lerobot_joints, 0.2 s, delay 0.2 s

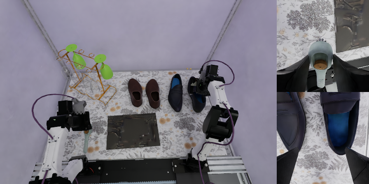R joints -16 106 92 -49 -5 -6, 412 -406 156, 47 -4 -88, -14 -99 -3, 90. L joints 7 59 54 -62 17 5, 199 285 157, 42 -22 -88, -7 -98 21, 43. Camera -123 -7 973, 56 -1 -83, -2 -100 0
{"right_j1.pos": -15.6, "right_j2.pos": 106.2, "right_j3.pos": 92.2, "right_j4.pos": -49.0, "right_j5.pos": -5.5, "right_j6.pos": -5.7, "right_grip.pos": 99, "left_j1.pos": 7.1, "left_j2.pos": 59.1, "left_j3.pos": 54.5, "left_j4.pos": -61.8, "left_j5.pos": 16.7, "left_j6.pos": 5.4, "left_grip.pos": 47}

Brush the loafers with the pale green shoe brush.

{"right_j1.pos": -5.8, "right_j2.pos": 101.2, "right_j3.pos": 80.4, "right_j4.pos": -42.7, "right_j5.pos": -2.5, "right_j6.pos": 1.0, "right_grip.pos": 100, "left_j1.pos": 7.1, "left_j2.pos": 59.1, "left_j3.pos": 54.5, "left_j4.pos": -61.8, "left_j5.pos": 16.7, "left_j6.pos": 5.4, "left_grip.pos": 0}
